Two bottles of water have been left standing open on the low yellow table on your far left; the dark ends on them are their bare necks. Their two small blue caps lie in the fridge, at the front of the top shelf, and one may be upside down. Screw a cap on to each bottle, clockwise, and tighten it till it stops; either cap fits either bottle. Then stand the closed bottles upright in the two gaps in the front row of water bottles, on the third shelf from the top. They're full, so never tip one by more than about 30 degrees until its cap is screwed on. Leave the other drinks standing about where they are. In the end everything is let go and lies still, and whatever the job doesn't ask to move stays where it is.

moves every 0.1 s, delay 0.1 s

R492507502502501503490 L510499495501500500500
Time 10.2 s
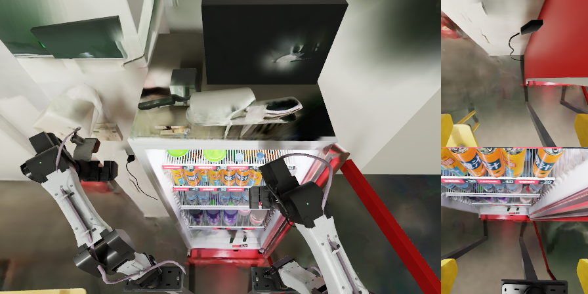C555 R538674322501589545600499500092 L400673345503588548600498498094

R483514504505503505490 L521499489502499500500
R476519506508505508484 L532496483505499501500
R475520506510509510489 L539489480508499503500
R477520506510511510495 L541488479509498502500
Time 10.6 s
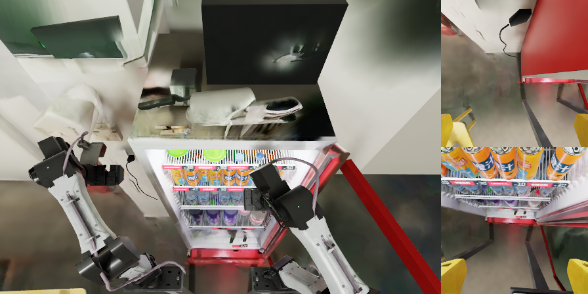C555 R530680324494587550600506502075 L408674341503587549600498497094

R486514504507511508500 L528492485507497501500
R487514504508511508489 L527497487506497500500
R483515506510511509489 L530501488506497500500
R479519506511511510495 L538501484506498500500
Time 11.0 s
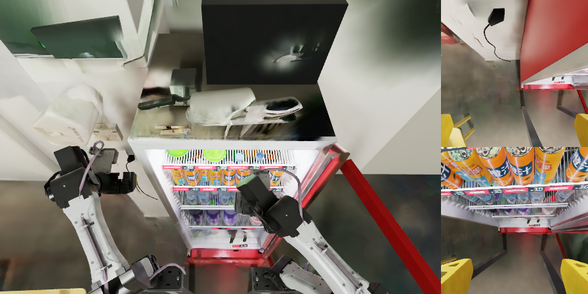C555 R522688324488582556599516498064 L420674336503584554600499497094

R488514505508511507500 L527496487506497500500
R489514504508511508489 L526498491506496499500
R485514506511511510489 L530503496506497499500
R481519505511511511494 L537506494506498498500
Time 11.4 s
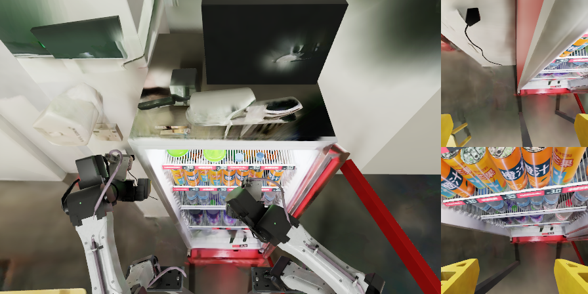C555 R514695325484576563597525494054 L432674333504581558600499493094

R490513504508511507500 L524501495506495499500
R492512503509511508491 L522502499506494498493
R487513504511511510491 L526504504506494498493
R485519502511510510500 L533507504506496498500
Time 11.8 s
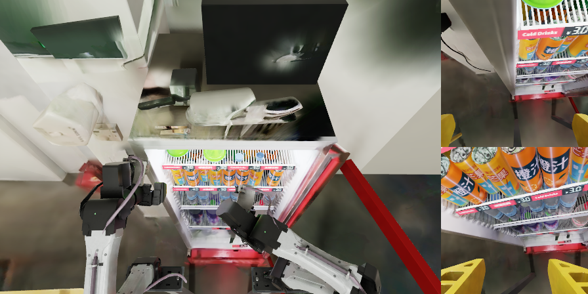C555 R506703325480568571593536492045 L447677333509578563599498488088

R492512503509510507500 L520504503505494498500
R494513502509510507500 L518503505506493499493
R491514502510510509500 L524502507507494499493
R489519499510510510500 L532504508508495498500
